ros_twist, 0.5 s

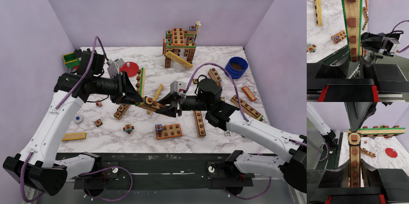R 203 22 241, 8 99 -14, 100 -7 6, 31. L 211 105 289, 22 -80 -56, -9 -59 80, 31. Camera -107 49 848, 48 -1 -88, -1 -100 0

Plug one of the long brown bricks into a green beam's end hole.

right_twist: {linear: {x: 0.000, y: -0.002, z: -0.008}, angular: {x: -0.02, y: 0.03, z: -0.01}}
right_gripper: {position: 0.000}
left_twist: {linear: {x: 0.003, y: 0.001, z: -0.001}, angular: {x: 0.00, y: -0.01, z: 0.01}}
left_gripper: {position: 0.050}
